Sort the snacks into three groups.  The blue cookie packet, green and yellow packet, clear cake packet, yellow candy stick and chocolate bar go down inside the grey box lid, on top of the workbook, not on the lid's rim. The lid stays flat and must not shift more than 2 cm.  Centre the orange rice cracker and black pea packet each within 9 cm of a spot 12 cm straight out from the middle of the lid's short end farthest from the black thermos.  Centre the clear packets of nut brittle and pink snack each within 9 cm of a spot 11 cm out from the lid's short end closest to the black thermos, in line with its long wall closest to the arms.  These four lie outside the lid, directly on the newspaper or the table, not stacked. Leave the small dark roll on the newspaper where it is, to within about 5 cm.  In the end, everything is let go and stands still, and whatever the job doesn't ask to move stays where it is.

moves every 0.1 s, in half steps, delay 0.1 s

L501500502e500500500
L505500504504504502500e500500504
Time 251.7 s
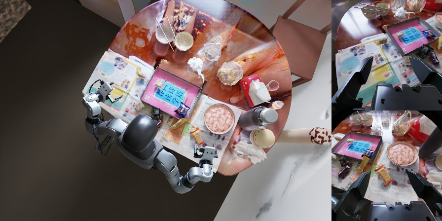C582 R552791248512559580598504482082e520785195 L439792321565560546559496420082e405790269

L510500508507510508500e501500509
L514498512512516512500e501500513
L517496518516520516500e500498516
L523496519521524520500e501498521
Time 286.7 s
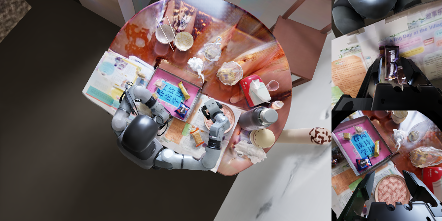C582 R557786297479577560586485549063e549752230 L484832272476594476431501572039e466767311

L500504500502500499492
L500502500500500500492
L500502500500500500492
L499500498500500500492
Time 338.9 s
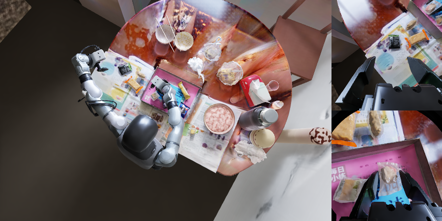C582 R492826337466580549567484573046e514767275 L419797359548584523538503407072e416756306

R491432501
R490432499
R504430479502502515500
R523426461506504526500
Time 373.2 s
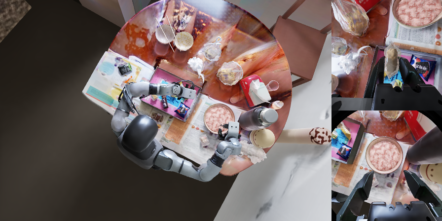C582 R580790265507586550599499488068e546755216 L543809309565576499477519404028e468761310

L530520382490492511500e556524457
L515518381492496514500e551522456
L504516390493500516500e543518455
L496512400495504515500e535516458
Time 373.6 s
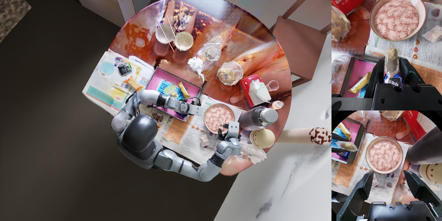C582 R580790265507586550599499488068e546755216 L547812286559580496478512403028e478765302

L490510413497504514500e529514462
L486506427497506511500e521510469
L486504445499506510500e516508476
L489504467500504507500e510504485
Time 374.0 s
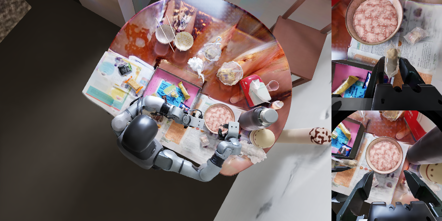C582 R580790265507586550599499488068e546755216 L546814273554584493474509404028e482767296

L494502482e505502492
L496502493
L497500495
L497500495
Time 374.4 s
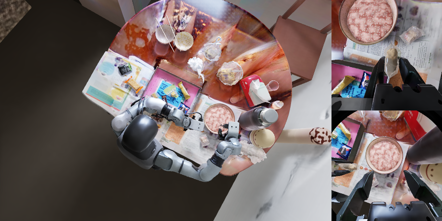C582 R580790265507586550599499488068e546755216 L546814271552585493474509404028e483768295

L497500495
L497502495
L498500497
hold
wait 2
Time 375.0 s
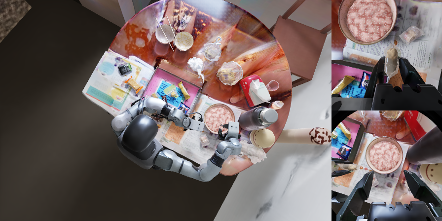C582 R580790265507586550599499488068e546755216 L545814271552585493474508404028e483768295

hold
L500512500500500500490
L502524499
L504528500
L507530503
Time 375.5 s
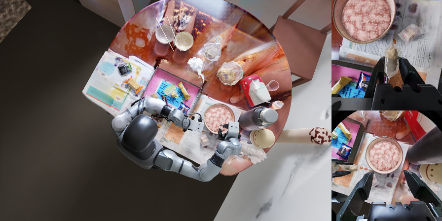C582 R580790265507586550599499488068e546755216 L545817270551585492473507404028e483769295

L506532506
L506530506
L508530505
L506532506
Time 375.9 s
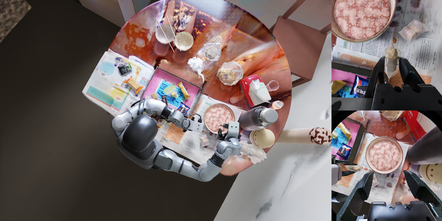C582 R580790265507586550599499488068e546755216 L545822269551585492473507404028e483772293

L506530506
L506524506
L506518506
L504516507
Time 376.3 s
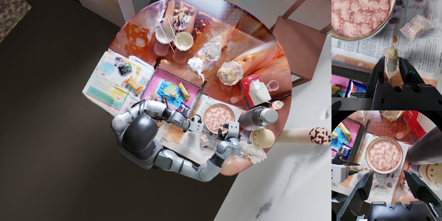C582 R580790265507586550599499488068e546755216 L546826269552585492474507404028e483774292

L503512505
L503508505502500499525
L502504503502500499525
L502504503502500499516
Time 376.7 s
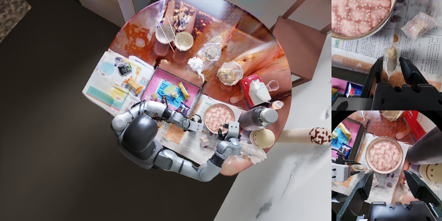C582 R580790265507586550599499488068e546755216 L546828269552585492474507404049e483774292

L502502503
L502502503
hold
hold
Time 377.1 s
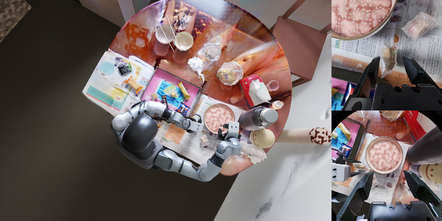C582 R580790265507586550599499488068e546755216 L546828270552585493474508404051e483774292

L498492501
L497480502
L495464499
L495450499
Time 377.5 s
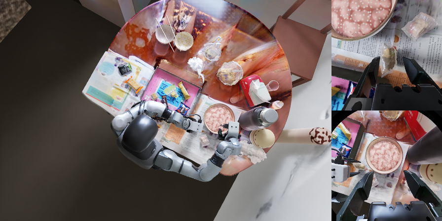C582 R580790265507586550599499488068e546755216 L546825270552585493473509404051e483773292

L492446498
L492446498
L477438512498500501519
L462428523497500499519
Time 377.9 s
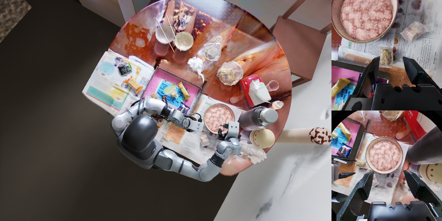C582 R580790265507586550599499488068e546755216 L544816272552585494474509404060e481769297

L441422538496502500520
L432420538496504500512
L424422545497506499506e446480553
L425424547496510498500e442482547
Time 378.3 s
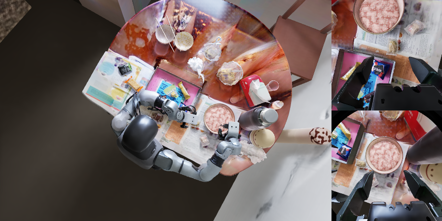C582 R580790265507586550599499488068e546755216 L533804282552585494476508403080e474766305

L452448529496508498500
L478472506499506498500
L495490491
L498494497
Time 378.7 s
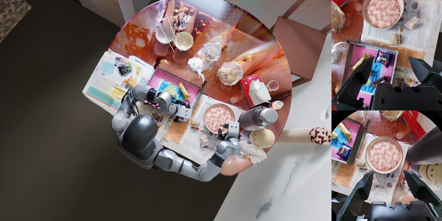C582 R580790265507586550599499488068e546755216 L528798286552585492473508404080e469764310

L498494497
L498494497
L499496498
hold
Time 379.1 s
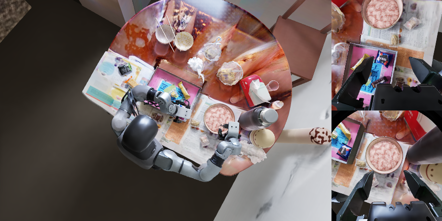C582 R580790265507586550599499488068e546755216 L528798285552585491472507404080e469764310

hold
hold
hold
hold
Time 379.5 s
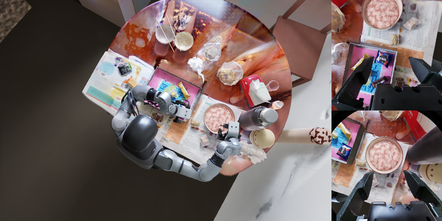C582 R580790265507586550599499488068e546755216 L528798285552585491472507404080e469764310

hold
hold
hold
hold
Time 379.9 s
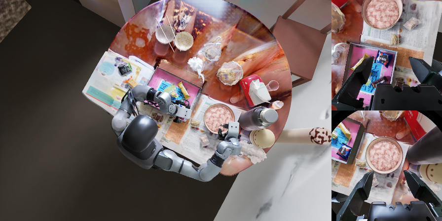C582 R580790265507586550599499488068e546755216 L528798285552585491472507404080e469764310

hold
hold
hold
hold
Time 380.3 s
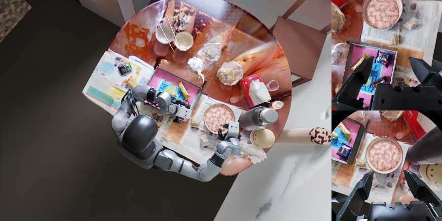C582 R580790265507586550599499488068e546755216 L528798285552585491472507404080e469764310

done
